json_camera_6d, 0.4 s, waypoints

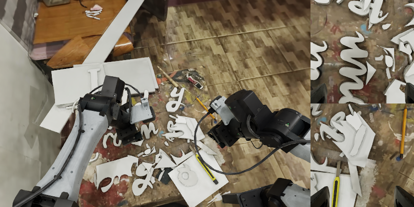R 205 80 658, -30 12 95, 77 -56 31, 68. L -66 82 695, 40 32 86, 32 83 -46, 84. Camera 803, 0 -43 -90
{"right": {"position": [0.205, 0.080, 0.658], "rotation": [-0.569, -0.819, -0.077, 0.766, -0.562, 0.311], "gripper": 0.068}, "left": {"position": [-0.066, 0.082, 0.695], "rotation": [0.859, -0.460, -0.224, 0.325, 0.829, -0.456], "gripper": 0.084}}

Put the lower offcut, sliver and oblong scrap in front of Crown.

{"right": {"position": [0.332, 0.039, 0.654], "rotation": [-0.311, -0.950, -0.014, 0.939, -0.310, 0.150], "gripper": 0.068}, "left": {"position": [0.045, 0.051, 0.742], "rotation": [0.890, -0.152, -0.430, -0.079, 0.877, -0.473], "gripper": 0.084}}
